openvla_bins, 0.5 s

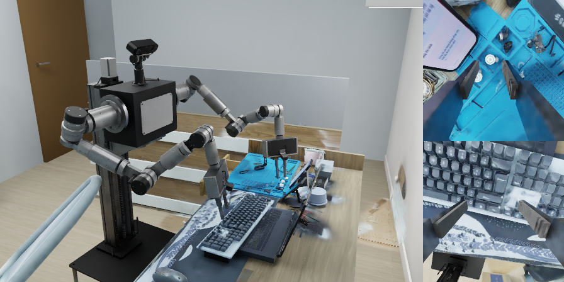R 48 255 1361, 21 93 29, -25 34 -91, 67. L 327 161 1746, 7 99 15, -95 11 -29, 30. Base. Camera 809, 0 -94 -34

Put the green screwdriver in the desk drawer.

128 128 128 128 128 128 185 139 122 148 140 166 137 84 128 128 128
